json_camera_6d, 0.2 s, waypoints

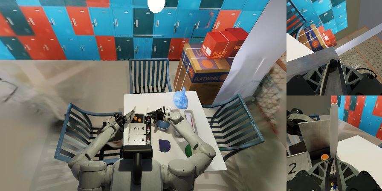R 39 156 1249, -84 -9 54, 44 -69 57, 9. L -91 137 1232, 73 -60 33, 26 -21 -94, 17. Camera 1219, 2 -62 -78
{"right": {"position": [0.039, 0.156, 1.249], "rotation": [-0.322, -0.714, -0.623, 0.440, -0.695, 0.569], "gripper": 0.009}, "left": {"position": [-0.091, 0.137, 1.232], "rotation": [-0.632, -0.775, -0.002, 0.257, -0.207, -0.944], "gripper": 0.017}}

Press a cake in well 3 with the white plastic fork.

{"right": {"position": [0.080, 0.147, 1.250], "rotation": [-0.316, -0.713, -0.626, 0.441, -0.694, 0.569], "gripper": 0.000}, "left": {"position": [-0.067, 0.142, 1.238], "rotation": [-0.507, -0.855, -0.109, 0.443, -0.151, -0.884], "gripper": 0.000}}
